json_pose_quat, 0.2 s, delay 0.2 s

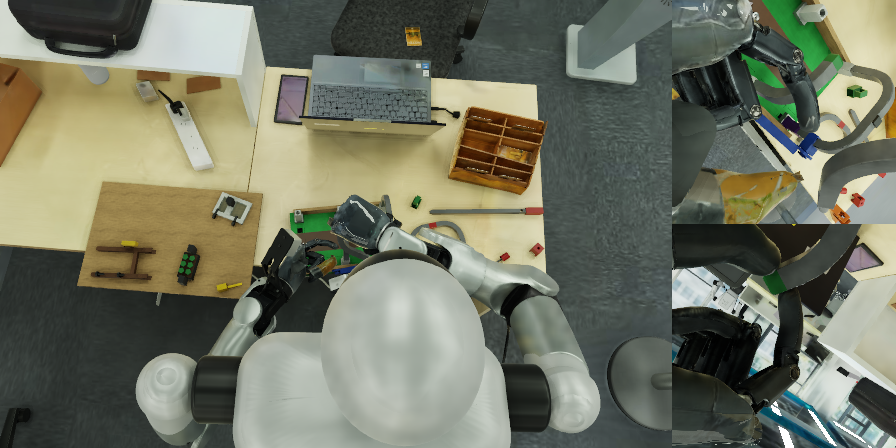R 342 39 279, 52 20 -83, 25 90 37, 12, tips 29 114 123, 18 133 131, 2 107 74, -19 110 78, -39 109 74. L 293 60 221, 4 -100 8, -82 1 57, 31, tips 55 -111 115, 59 -149 129, 28 -105 67, 7 -114 72, -12 -119 68. Camera -21 46 1323, 33 1 -94, 3 -100 0
{"right": {"position": [0.342, 0.039, 0.279], "rotation": [0.248, 0.171, 0.941, 0.151], "gripper": 0.012, "thumb": [0.029, 0.114, 0.123], "index": [0.018, 0.133, 0.131], "middle": [0.002, 0.107, 0.074], "ring": [-0.019, 0.110, 0.078], "little": [-0.039, 0.109, 0.074]}, "left": {"position": [0.293, 0.060, 0.221], "rotation": [0.644, 0.608, -0.304, 0.352], "gripper": 0.031, "thumb": [0.055, -0.111, 0.115], "index": [0.059, -0.149, 0.129], "middle": [0.028, -0.105, 0.067], "ring": [0.007, -0.114, 0.072], "little": [-0.012, -0.119, 0.068]}}

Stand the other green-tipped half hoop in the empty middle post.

{"right": {"position": [0.342, 0.039, 0.280], "rotation": [0.248, 0.172, 0.941, 0.152], "gripper": 0.000}, "left": {"position": [0.304, 0.045, 0.227], "rotation": [0.659, 0.626, -0.262, 0.324], "gripper": 0.025, "index": [0.058, -0.146, 0.129]}}
